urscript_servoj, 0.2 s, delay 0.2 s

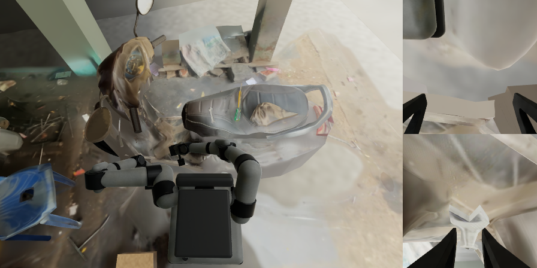R joints -41 -14 -92 -53 -82 -11 -44, 401 201 -338, 43 19 -88, -35 94 3, 26. L joints 21 109 -13 -134 -72 -33 -27, 202 331 -316, -2 0 -100, -5 100 0, 89. Camera -177 -9 975, 47 3 -88, 2 -100 -2
servoj([-0.7100, -0.2384, -1.6041, -0.9314, -1.4390, -0.1997, -0.7754]) # right
rq_move(181) # right
servoj([0.3703, 1.8961, -0.2325, -2.3309, -1.2588, -0.5695, -0.4773]) # left
rq_move(2) # left

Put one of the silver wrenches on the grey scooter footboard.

servoj([-0.5179, -0.3767, -1.5968, -0.5923, -1.6197, -0.1792, -0.6048]) # right
rq_move(255) # right
servoj([0.3167, 1.8560, -0.2938, -2.3237, -1.2964, -0.5847, -0.4894]) # left
